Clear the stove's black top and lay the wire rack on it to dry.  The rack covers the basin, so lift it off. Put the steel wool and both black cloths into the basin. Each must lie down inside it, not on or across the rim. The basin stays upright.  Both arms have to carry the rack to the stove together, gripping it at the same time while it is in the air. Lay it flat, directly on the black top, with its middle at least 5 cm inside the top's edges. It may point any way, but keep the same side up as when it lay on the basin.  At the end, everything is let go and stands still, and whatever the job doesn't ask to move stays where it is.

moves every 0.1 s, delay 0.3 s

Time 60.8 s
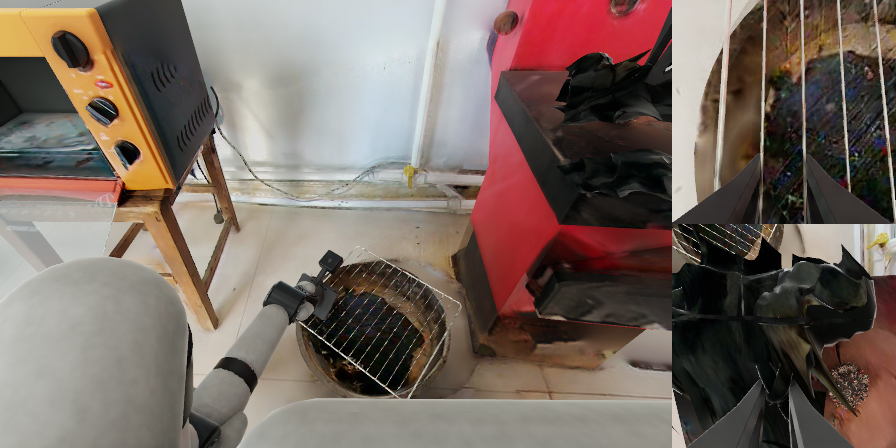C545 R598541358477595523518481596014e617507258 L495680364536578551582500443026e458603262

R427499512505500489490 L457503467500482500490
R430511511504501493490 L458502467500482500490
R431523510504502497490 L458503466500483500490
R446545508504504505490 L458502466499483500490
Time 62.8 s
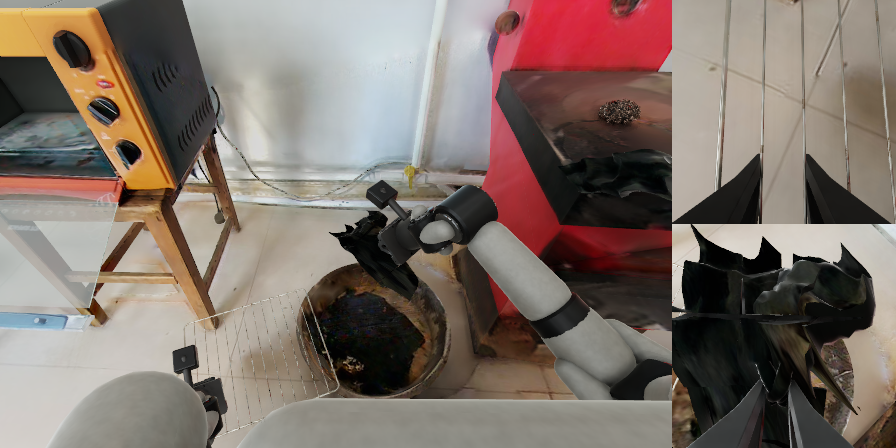C545 R525631362465581546577497564014e584595273 L429690314479580556594500534026e469609219

R478563488493514508490 L498498504
R488561493496509505490 L498498504
R494558497498505502490 L499499502
R497548499 L498499502
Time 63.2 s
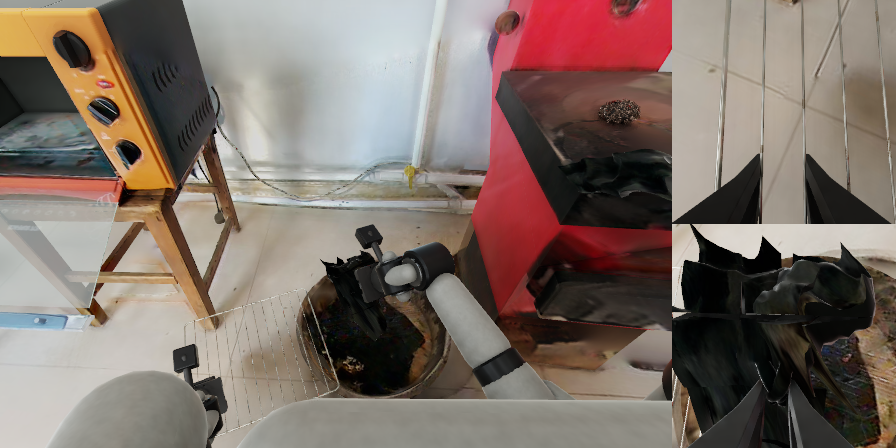C545 R515657356466583544589514543014e567605264 L430690314480580556594500534026e469609220

R496538500e487501504 L499499501
R496528503e488500505
R495525503
R494516501501499501540
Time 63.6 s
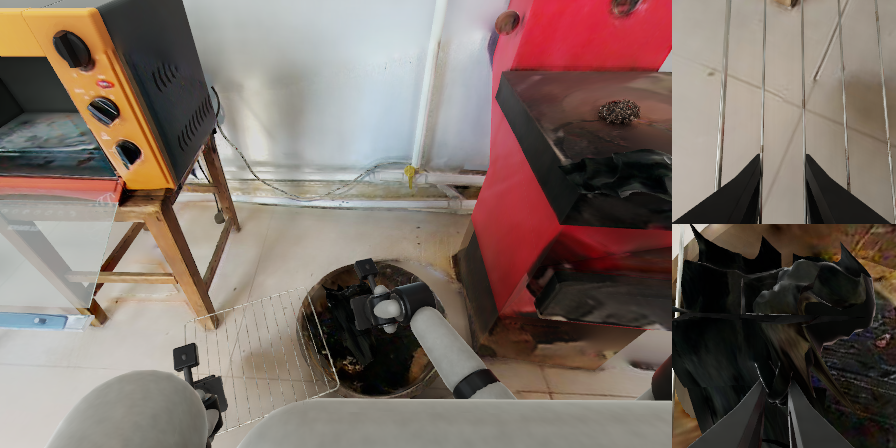C545 R515682354467584542592517536014e561607263 L429690315480580557594500534026e469609220

R497508500501500500540
R498501502502500500535
R497500503502500500514
hold
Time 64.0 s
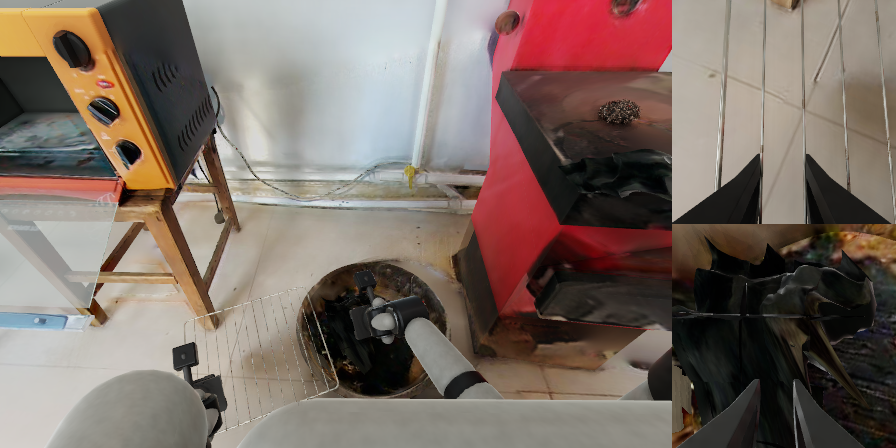C545 R514689354467584543591518536030e558606265 L429689315480580557594500534026e469609220

R498500501
hold
hold
hold
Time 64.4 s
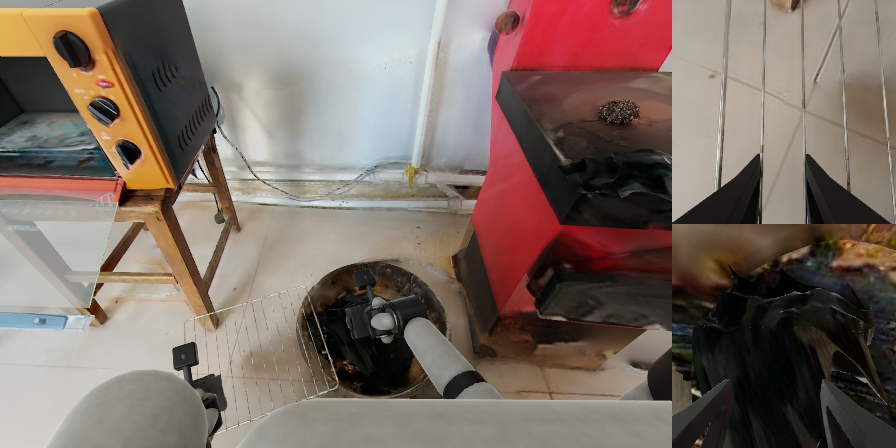C545 R514688354467583544591518536054e558606265 L429689315480580557594500534026e469609220

hold
hold
hold
hold
